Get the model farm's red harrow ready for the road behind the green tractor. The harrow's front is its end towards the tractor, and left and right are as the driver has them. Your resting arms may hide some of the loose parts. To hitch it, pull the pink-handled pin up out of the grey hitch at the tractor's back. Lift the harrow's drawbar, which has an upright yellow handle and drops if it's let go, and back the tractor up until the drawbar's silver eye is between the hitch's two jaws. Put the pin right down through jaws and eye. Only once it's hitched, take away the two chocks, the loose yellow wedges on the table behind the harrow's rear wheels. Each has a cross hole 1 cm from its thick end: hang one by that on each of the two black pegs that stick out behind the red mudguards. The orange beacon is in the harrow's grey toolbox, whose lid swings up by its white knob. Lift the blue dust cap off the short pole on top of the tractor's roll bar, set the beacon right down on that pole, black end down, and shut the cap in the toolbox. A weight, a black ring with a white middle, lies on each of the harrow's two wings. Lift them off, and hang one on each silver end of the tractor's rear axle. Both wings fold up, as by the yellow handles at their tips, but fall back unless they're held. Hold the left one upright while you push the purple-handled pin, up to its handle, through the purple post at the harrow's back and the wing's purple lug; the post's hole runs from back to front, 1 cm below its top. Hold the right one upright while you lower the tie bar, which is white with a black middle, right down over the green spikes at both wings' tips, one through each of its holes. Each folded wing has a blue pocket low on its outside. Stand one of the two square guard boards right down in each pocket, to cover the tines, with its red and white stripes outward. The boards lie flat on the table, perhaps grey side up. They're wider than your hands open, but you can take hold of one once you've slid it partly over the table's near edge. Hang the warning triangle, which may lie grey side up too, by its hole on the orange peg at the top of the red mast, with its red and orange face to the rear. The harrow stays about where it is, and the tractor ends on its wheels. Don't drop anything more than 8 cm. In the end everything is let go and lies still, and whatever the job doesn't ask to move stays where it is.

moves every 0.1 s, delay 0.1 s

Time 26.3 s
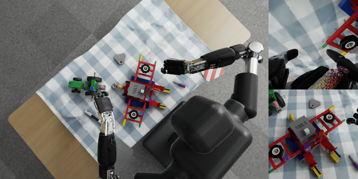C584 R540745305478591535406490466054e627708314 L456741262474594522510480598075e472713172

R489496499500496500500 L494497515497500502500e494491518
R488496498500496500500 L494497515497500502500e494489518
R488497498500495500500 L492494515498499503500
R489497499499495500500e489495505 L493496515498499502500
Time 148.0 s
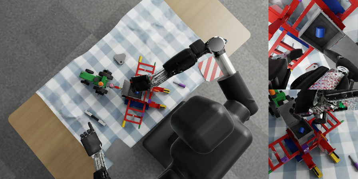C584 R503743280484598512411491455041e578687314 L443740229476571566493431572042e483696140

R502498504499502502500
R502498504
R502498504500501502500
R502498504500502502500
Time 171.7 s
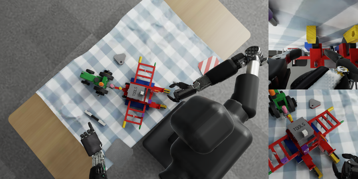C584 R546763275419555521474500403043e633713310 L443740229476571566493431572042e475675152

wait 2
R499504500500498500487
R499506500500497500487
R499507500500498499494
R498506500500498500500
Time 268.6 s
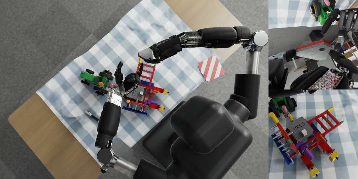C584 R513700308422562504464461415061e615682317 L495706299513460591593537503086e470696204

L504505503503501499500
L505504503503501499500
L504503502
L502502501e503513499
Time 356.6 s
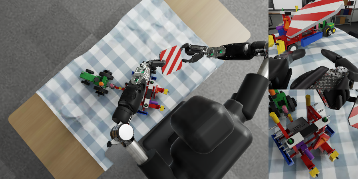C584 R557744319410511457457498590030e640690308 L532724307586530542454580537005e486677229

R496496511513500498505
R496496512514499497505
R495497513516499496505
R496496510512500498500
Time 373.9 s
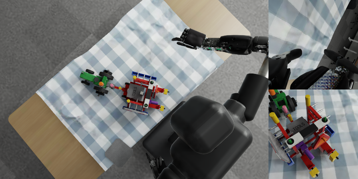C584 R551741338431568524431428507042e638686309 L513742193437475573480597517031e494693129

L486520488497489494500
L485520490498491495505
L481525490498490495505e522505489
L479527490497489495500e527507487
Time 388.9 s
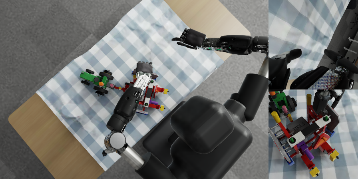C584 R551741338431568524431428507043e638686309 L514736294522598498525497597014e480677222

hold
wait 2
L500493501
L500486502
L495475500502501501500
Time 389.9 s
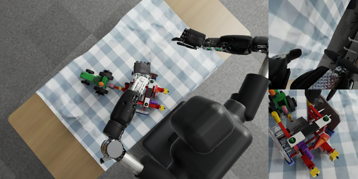C584 R551741338431568524431428507044e638686309 L508724290516599504528492596018e477670213

L476484478508503505507
L475486476509502505507
L476488476509502505505e488499461
L475493475509500504506e490503460
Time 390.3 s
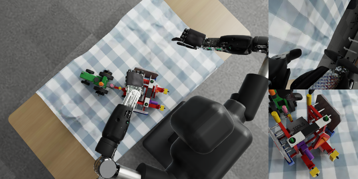C584 R551741338431568524431428507044e638686309 L499718281510599514532484593022e472667200

L475499474509498503506
L474500474510498503505
L474503474510497502507
L474507473510496502506
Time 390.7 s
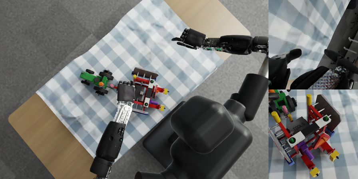C584 R551741338431568524431428507044e638686309 L489717272504596529532472590026e470668184

L475508474510495502505
L475510474509494501507
L475512475509494501506
L475513475508493501500
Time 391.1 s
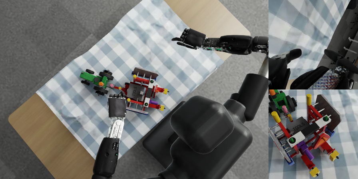C584 R551741338431568524431428507044e638686309 L478720261499590543527459587030e471669170

L475513475507493500506
L475513475507493500506
L475514475507492500505
L475515476507491500506
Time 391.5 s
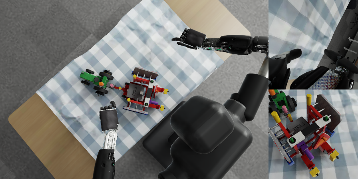C584 R551741338431568524431428507044e638686309 L468725252494584553519449584034e473670161

L475515476506491499506
L475515476506491499505
L475515476506491499506
L476516476505491499506
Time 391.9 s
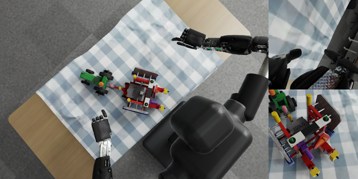C584 R551741338431568524431428507044e638686309 L458731242487578561509440579037e475671156

L478515479504492499500
L486510486503495499500
L489508489502495499506e501506495
L488507489502495499506e501506495
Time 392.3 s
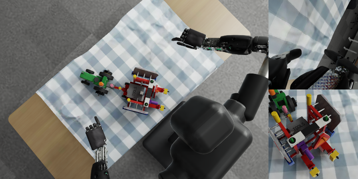C584 R551741338431568524431428507044e638686309 L450735236482575564501435576040e475672154

L488509488502495499500
L491506491502497500500
L494505494502498500500
L495505495501498499500
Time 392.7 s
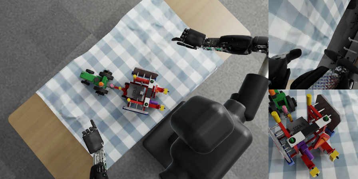C584 R551741338431568524431428507044e638686309 L446738231478573565497433574042e475673153

L496504496501498499500
L497503497
L497503497501499499500
L497503497501498499500
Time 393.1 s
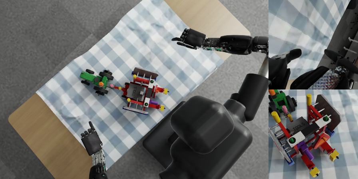C584 R551741338431568524431428507044e638686309 L444739230477572565495432573042e475674153

L497503497
L499502499
hold
hold
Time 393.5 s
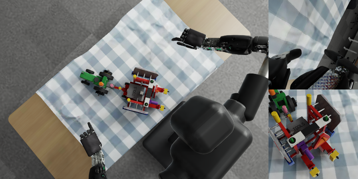C584 R551741338431568524431428507044e638686309 L443740229476572565493431573042e475674153

hold
L508496513499501501500
L514491526498502502500
L512490523
L513490522499502502500
L516489526496502503500
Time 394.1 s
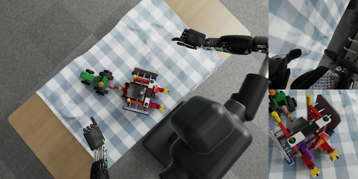C584 R551741338431568524431428507044e638686309 L447738236475573564495434575042e474675156

L519485532497503503500
L520485530497503503500
L522485529495504503500
L523485529495504503500
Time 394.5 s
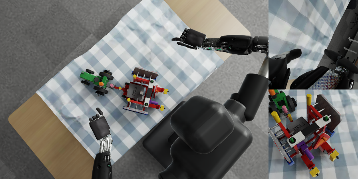C584 R551741338431568524431428507044e638686309 L454733247474577559500439579042e472675160

L524484528495504503500
L525484526494504503500e495503517
L525484526494504503500e495503518
L526485523493503502500
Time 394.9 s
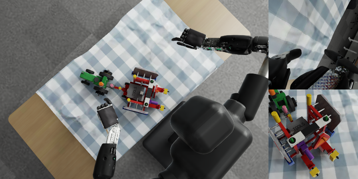C584 R551741338431568524431428507044e638686309 L464728257473581552506448585042e470675167

L528484523492504502500
L528483522492505502500
L530484520491505503500
L531484518489504503500
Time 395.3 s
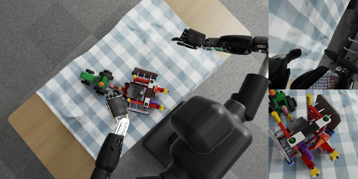C584 R551741338431568524431428507044e638686309 L474723265474587541511460591042e468673177

L530484517490504502500
L530486519490505502500e503494531
L531489520489505502500e505495535
L530490519490505501500
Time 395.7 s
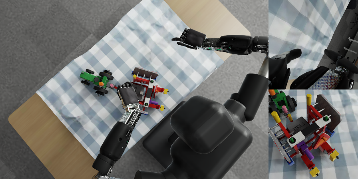C584 R551741338431568524431428507044e638686309 L488718273473593525517479596042e470669191

L528494521491504501496
L528499524490504500500
L529501525490504500500
L525505526491503500500e521490539
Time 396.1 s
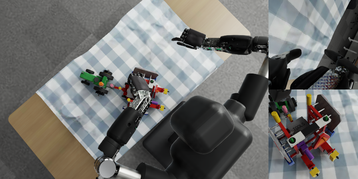C584 R551741338431568524431428507044e638686309 L498717280474596514521492597042e474667205

L522510527492503499500e523491538
L519510525493503500500
L513507516496502500500
L508508512497501499500
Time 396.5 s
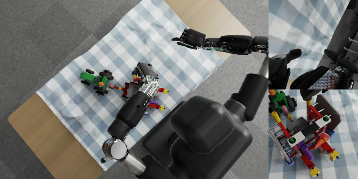C584 R551741338431568524431428507044e638686309 L506721290476597504524502597042e481666218

L506510512497501499500e513496515
L506511512e514495515
L505505511499501500500
L504505508
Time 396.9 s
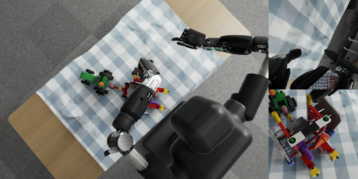C584 R551741338431568524431428507044e638686309 L508725295477597501525505597042e485665224

L503505506499500499500
L503505505e509496507
L503504505498500500500e510494507
L503501505
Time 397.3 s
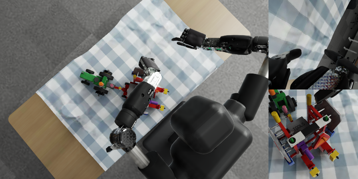C584 R551741338431568524431428507044e638686309 L509727298478598499525507597042e488666227

L503502505
L502503504499501499500
L501502502
Le503496501
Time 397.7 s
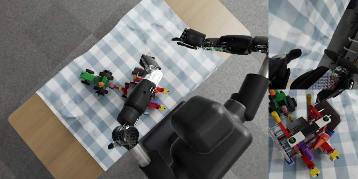C584 R551741338431568524431428507044e638686309 L510728299478598498526508596042e490666229

Le503495501
hold
hold
hold
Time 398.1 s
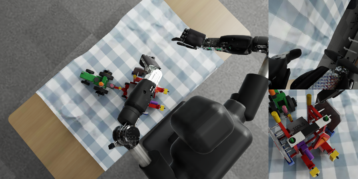C584 R551741338431568524431428507044e638686309 L510728299479598497526508596042e490665229

L498504498501500500486
L497507497501500501486
L495509496500499501494
L496506498
L497506499
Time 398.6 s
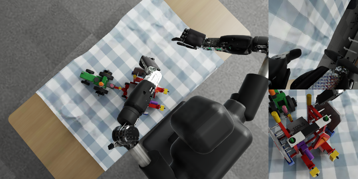C584 R551741338431568524431428507044e638686309 L509730298478597498526508596029e490666229

L497506500
L497507500
L498507499
L498507499
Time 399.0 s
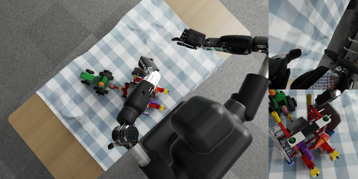C584 R551741338431568524431428507044e638686309 L508733298478597498526508596029e489667229

L499505499500500500473
L499502500500500500473
hold
hold
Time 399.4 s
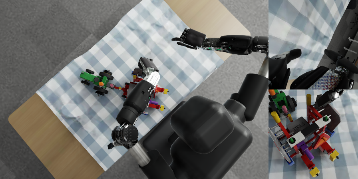C584 R551741338431568524431428507044e638686309 L508734298478597498526507596005e489668229

hold
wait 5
L501499499
L503497499
L502497499500500499500
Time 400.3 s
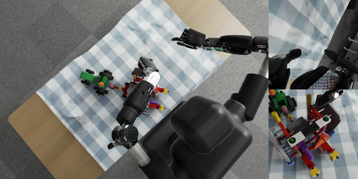C584 R551741338431568524431428507044e638686309 L508734298478597498526507596005e489668229

L500498500500500497500
L498500500500499496500
L497501500500499496500
L497500500500500497500
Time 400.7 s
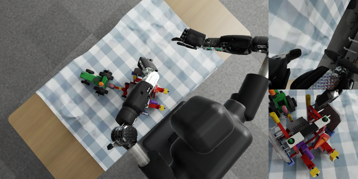C584 R551741338431568524431428507044e638686309 L508734298481598498526507596005e488668229

L497500500500499497500
L497500500500499497500
L497500500500499496500
L497500500500499496500
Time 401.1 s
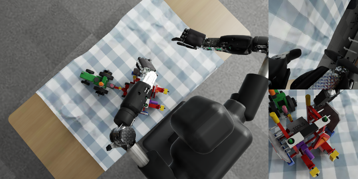C584 R551741338431568524431428507044e638686309 L507734298485599498526506596005e487669228

L497501500500499497500
L498502500
L499502500
L500502500
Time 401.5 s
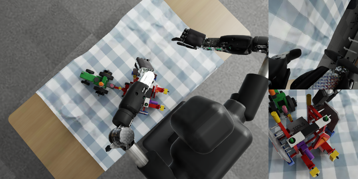C584 R551741338431568524431428507044e638686309 L506735298489599497525505597005e486670227

L500503500
hold
hold
hold
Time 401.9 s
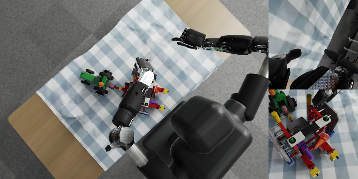C584 R551741338431568524431428507044e638686309 L506735298489599498525505597005e486671227

hold
L501500500500501500521
L501500500500501500521
L501500499500500499512
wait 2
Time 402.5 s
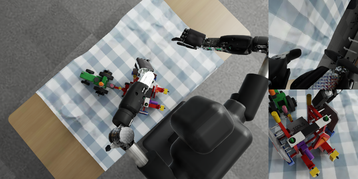C584 R551741338431568524431428507044e638686309 L506736298489599497525505597015e486671227

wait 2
L500492501
L501484501
L501472498502500500500
L501463495504500500500
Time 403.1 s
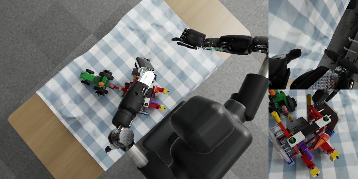C584 R551741338431568524431428507044e638686309 L506732298490599498525505597015e485669225

L493458485510498498509
L486457476515497497509
L478474472513496498510
L476491473510497499507
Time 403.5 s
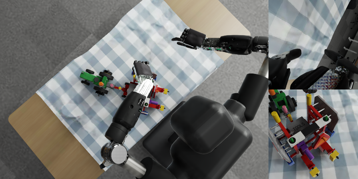C584 R551741338431568524431428507044e638686309 L503716291492599512522490597021e480662213

L475500472507497498505
L483501482504498499500
L483504483503498500506
L479507478505498500505
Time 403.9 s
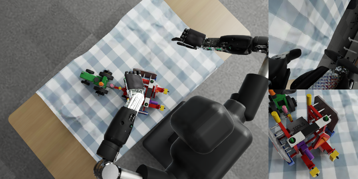C584 R551741338431568524431428507044e638686309 L495715282493597522519480596025e474662199

L474509473505496499500e488512464
L484506483503497499500e492510477
L484507484503498499506
L479508479504498500506
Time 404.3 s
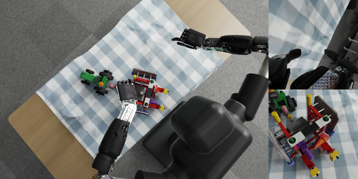C584 R551741338431568524431428507044e638686309 L487718274493596528516473595027e471665188

L474512473503497500500
L484508483
L484508483503498499505
L480510479505498500505
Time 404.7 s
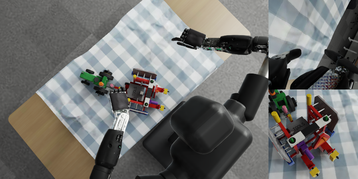C584 R551741338431568524431428507044e638686309 L480721266493594533514468594029e470667178

L475514473504496500500
L485509483502498500500
L484509483503497500505
L480511479506497500505
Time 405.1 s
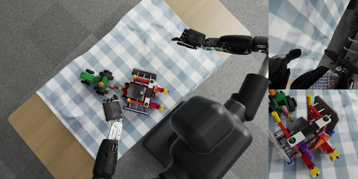C584 R551741338431568524431428507044e638686309 L472724258491592539511462592031e471668169

L475514473505496500505
L485509483502497500500
L484509483504496500506
L480511479507496500506e505506482
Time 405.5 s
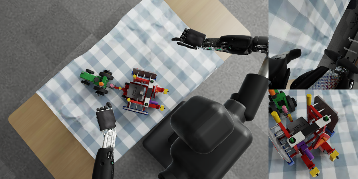C584 R551741338431568524431428507044e638686309 L464728250489589545507455589034e473669162

L475516473506494500500
L484511482504496500500
L485511483504496500506
L480512480508495500506
